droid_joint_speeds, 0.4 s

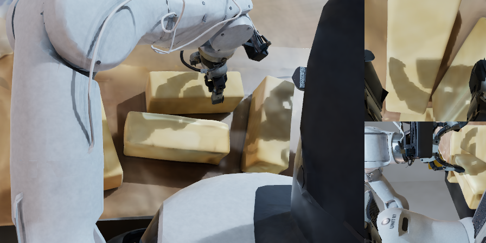R joints -137 24 110 -91 101 -37 63, 416 -232 231, 24 97 -4, 1 -4 -100, 109. L joints -34 -88 37 -80 -28 -15 -51, 422 -43 128, 3 -18 -98, -97 -24 1, 97. Camera 11 200 847, 39 -21 -90, -8 -98 20

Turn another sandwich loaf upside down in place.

[-0.20, 0.15, 0.13, 0.10, 0.14, -0.05, 0.09, 0.09, 0.05, 0.08, -0.01, 0.03, 0.24, -0.26, 0.02, 0.19]
